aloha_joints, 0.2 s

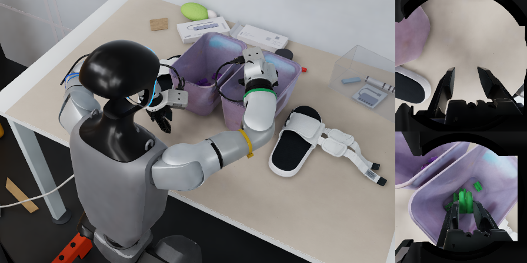R joints -96 -44 61 31 57 62 28, 423 -88 143, 51 35 -79, 70 -70 14, 25. L joints -66 55 -47 -17 -100 84 25, 251 82 49, 21 -25 -94, -84 -54 -5, 44. Camera -405 -450 929, 57 37 -74, 55 -83 0
[-1.144, 0.953, -0.814, -0.299, -1.750, 1.463, 0.435, 0.54, -1.674, -0.761, 1.071, 0.534, 0.990, 1.077, 0.488, 0.30]

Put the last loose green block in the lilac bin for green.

[-1.144, 0.953, -0.813, -0.299, -1.747, 1.464, 0.432, 0.55, -1.676, -0.687, 1.102, 0.616, 0.942, 1.034, 0.478, 0.00]
